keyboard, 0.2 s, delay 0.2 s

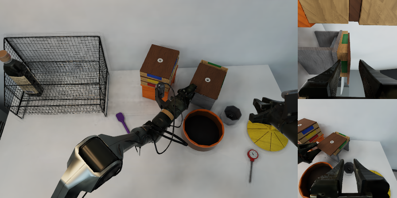R 339 545 305, -13 53 84, 99 -1 15, 21. L 160 653 415, 68 0 74, -1 -100 0, 36. Camera 792, 0 87 50, 100 0 0

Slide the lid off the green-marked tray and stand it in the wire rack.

R> x1 L> d1 s1 x1
